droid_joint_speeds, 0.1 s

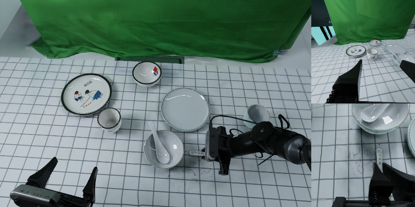R joints 21 109 -50 47 30 -110, 283 -86 13, 2 49 -87, 100 -2 1, 16. L joints -7 0 2 3 16 0, 176 273 158, 96 -13 -25, -14 -99 -5, 99. Camera 85 63 676, 49 4 -87, 8 -100 0

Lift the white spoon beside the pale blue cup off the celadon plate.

[0.02, -0.01, 0.02, 0.01, -0.04, -0.01, 0.66, 0.00, 0.00, 0.00, 0.00, 0.00, 0.00, 0.00]
